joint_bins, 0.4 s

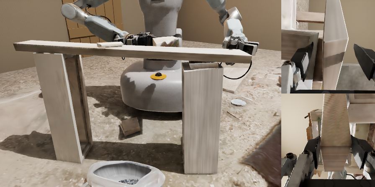R joints -44 24 -63 128 120 31 -36, 245 11 485, 64 77 6, 3 5 -100, 42. L joints 100 -58 -44 -113 -125 14 18, 432 319 474, 96 -26 5, -3 6 100, 61. Camera 1198 171 643, -89 -23 -40, -23 97 -5

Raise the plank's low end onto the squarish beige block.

128 128 128 128 129 128 127 26 127 128 129 128 129 127 128 35
